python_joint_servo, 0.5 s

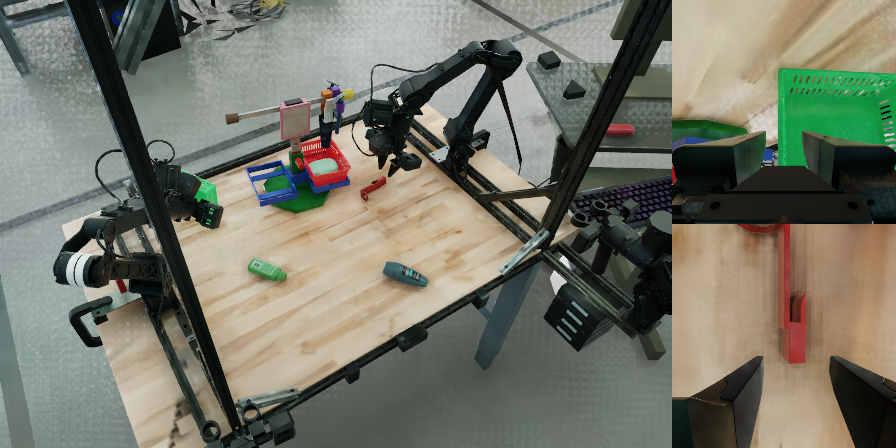R joints -22 71 36 -42 -6 -26, 69 -247 50, -2 26 -97, 100 6 0, 37. L joints 50 53 17 -8 9 12, 186 268 76, 44 -59 -67, 82 57 3, 31. Camera -791 462 1036, 57 -36 -74, -53 -85 0
right.servo_j([-0.390, 1.246, 0.625, -0.727, -0.113, -0.445])
right.gripper.move(0.037)
left.servo_j([0.880, 0.926, 0.294, -0.138, 0.163, 0.215])
left.gripper.move(0.031)

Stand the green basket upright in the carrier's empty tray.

right.servo_j([-0.366, 1.349, 0.555, -0.546, -0.102, -0.424])
right.gripper.move(0.032)
left.servo_j([0.858, 1.165, 0.277, 0.118, 0.154, 0.198])
left.gripper.move(0.027)
